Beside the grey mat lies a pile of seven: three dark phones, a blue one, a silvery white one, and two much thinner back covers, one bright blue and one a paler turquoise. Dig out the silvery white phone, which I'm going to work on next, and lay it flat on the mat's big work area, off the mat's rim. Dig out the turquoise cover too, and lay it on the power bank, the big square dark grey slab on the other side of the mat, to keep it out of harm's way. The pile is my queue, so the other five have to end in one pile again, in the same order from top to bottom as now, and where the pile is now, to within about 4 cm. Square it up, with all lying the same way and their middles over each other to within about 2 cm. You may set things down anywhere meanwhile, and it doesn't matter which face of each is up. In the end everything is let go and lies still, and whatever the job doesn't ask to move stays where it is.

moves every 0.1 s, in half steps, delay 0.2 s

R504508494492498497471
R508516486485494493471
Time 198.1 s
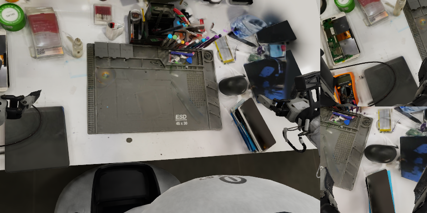C570 R632664309475559577595498533121e651638183 L462662298517561577598500478120e475646178

R514522482478492491482
R519526478472490489500
R521528477469490486500
R518524480472490487500
R510514488483492494500
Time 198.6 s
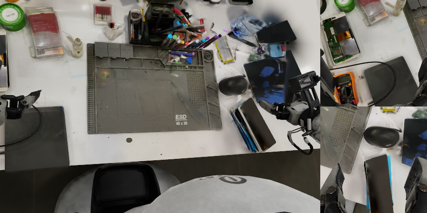C570 R636671304476576560592498539093e658635188 L462662298517561577598500478120e475646178

R509512490487494494500
R510514488485496493500
R507514489485496495500
R505510492490496495500e532468518
R504508494492496497500e533464513
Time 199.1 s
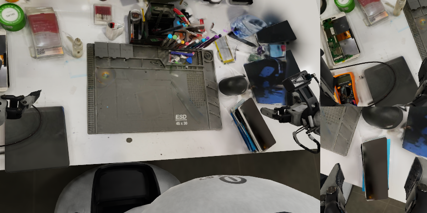C570 R638675300478585547590499544093e665631194 L462662298517561577598500478120e475646178

R505510492490496497500
R505510492490498497500
R505508492492498497500
R504506494492496497500e525468514
R501504497e524466512
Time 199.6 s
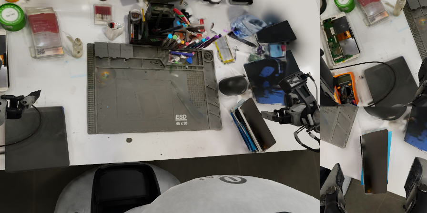C570 R639677298479589540589500547093e671626197 L462662298517561577598500478120e475646178

R503504497
hold
hold
hold
hold
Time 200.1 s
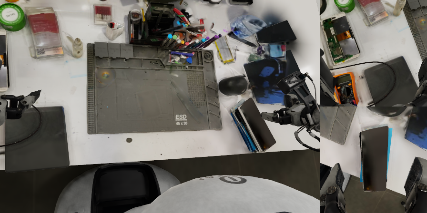C570 R640678298480591537588500548093e675621200 L462662298517561577598500478120e475646178

R502512495492500497500
R505522490486500492500
R507534485479500489500
R509542479474500486500e536444561
R512546481473498485500e540426579
R516548479471498481500
R514546482472498483500
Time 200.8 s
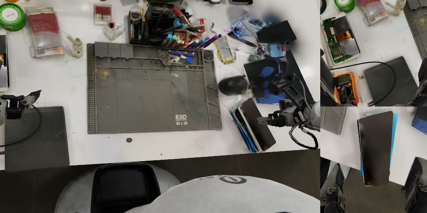C570 R641686294488597522588501547093e679615209 L462662298517561577598500478120e475646178

R515540488473498485500
R506518500486500490500
R493516511
R503524503499500498500e500500511
R502528495e501498513
